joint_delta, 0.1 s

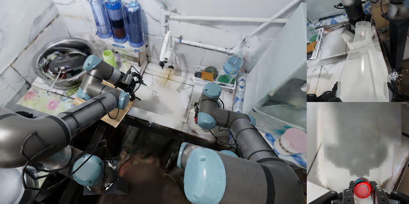R joints 73 -110 150 -131 -90 -110, 284 -240 52, 0 0 -100, -100 -5 0, 31. L joints 65 -93 132 -148 -130 -91, 389 69 195, -4 -69 -73, -87 38 -31, 78. Camera -136 36 986, 51 -3 -86, -4 -100 1

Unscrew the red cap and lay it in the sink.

R500500500500500500469 L521546486359561639460
